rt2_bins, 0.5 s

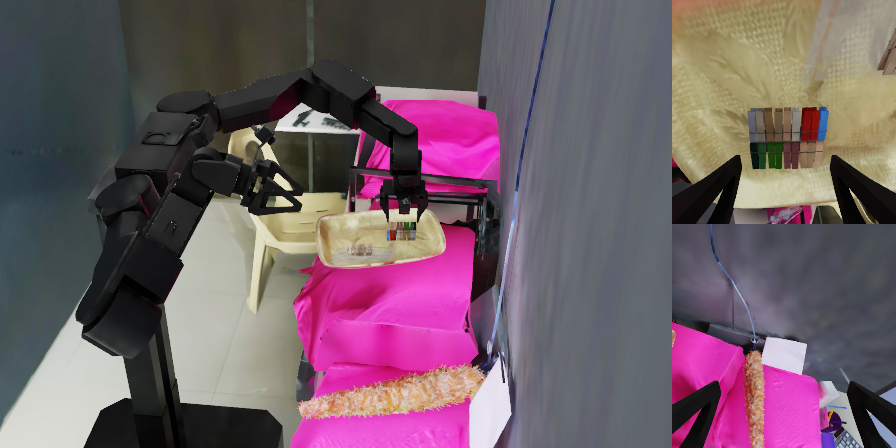R 346 -300 400, 94 1 -33, 11 -95 29, 99. L 535 157 66, 1 0 -100, -100 -4 -1, 69. Camera 546 -1488 1166, -9 82 -56, 99 11 0

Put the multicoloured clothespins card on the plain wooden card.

0 128 128 128 128 128 128 2 127 129 127 128 128 128 78
